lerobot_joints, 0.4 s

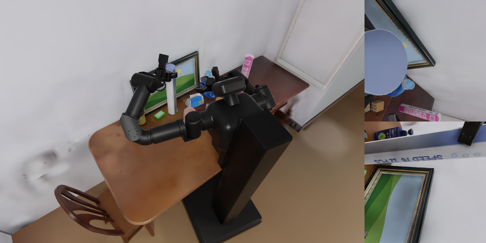R joints -31 -33 23 -147 -85 62 -37, 372 28 396, 63 73 -27, 76 -66 0, 107. L joints 89 93 129 -129 117 54 7, 409 195 519, 65 -61 -45, -69 -73 0, 65. Camera -600 533 1359, 58 -24 -78, -38 -92 0
{"right_j1.pos": -30.8, "right_j2.pos": -32.8, "right_j3.pos": 22.9, "right_j4.pos": -147.3, "right_j5.pos": -85.1, "right_j6.pos": 61.6, "right_j7.pos": -37.5, "right_grip.pos": 100, "left_j1.pos": 88.6, "left_j2.pos": 93.2, "left_j3.pos": 129.0, "left_j4.pos": -129.2, "left_j5.pos": 117.0, "left_j6.pos": 54.3, "left_j7.pos": 6.8, "left_grip.pos": 61}

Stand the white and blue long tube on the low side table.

{"right_j1.pos": -36.3, "right_j2.pos": -26.0, "right_j3.pos": 29.0, "right_j4.pos": -143.4, "right_j5.pos": -82.9, "right_j6.pos": 64.2, "right_j7.pos": -35.7, "right_grip.pos": 100, "left_j1.pos": 84.4, "left_j2.pos": 103.7, "left_j3.pos": 123.9, "left_j4.pos": -125.6, "left_j5.pos": 117.3, "left_j6.pos": 54.9, "left_j7.pos": 10.4, "left_grip.pos": 23}
